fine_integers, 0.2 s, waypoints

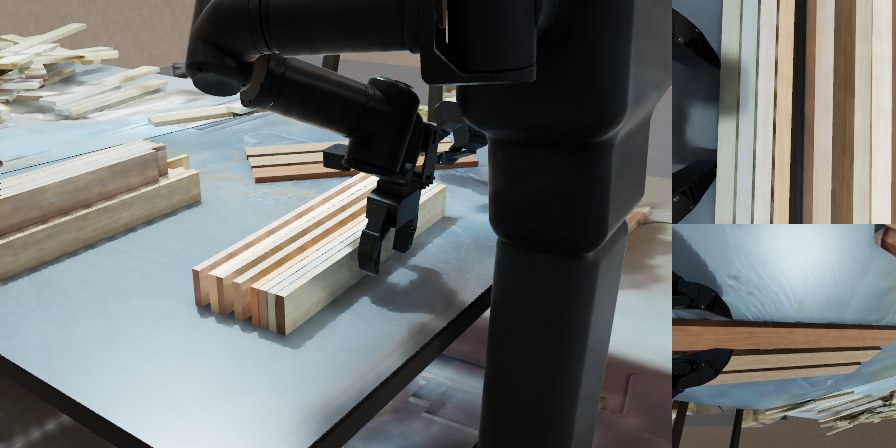R 413 -447 55, 78 -18 -60, 49 -42 76, 35. L 236 32 10, 11 0 -99, 7 -100 0, 94. Camera -306 910 533, 54 -74 -39, -81 -59 0
41276,-44678,5528,20591,11694,8678,3521,23607,3184,985,-31350,-1027,-1674,9440

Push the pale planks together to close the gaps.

41122,-44481,7238,20555,11740,8672,3600,24628,3473,-618,-31332,-971,-1612,9440
